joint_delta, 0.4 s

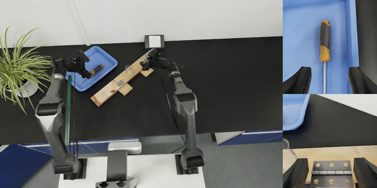R joints 6 146 -123 62 38 -76, 620 -103 103, 61 62 -50, 70 -71 -1, 48. L joints 2 126 -109 -19 52 60, 545 262 129, 48 -23 -85, -71 -67 -22, 46. Camera -83 -50 968, 47 -2 -88, -4 -100 0

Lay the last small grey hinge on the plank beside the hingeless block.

R500504500497499502490 L500500500500500500501
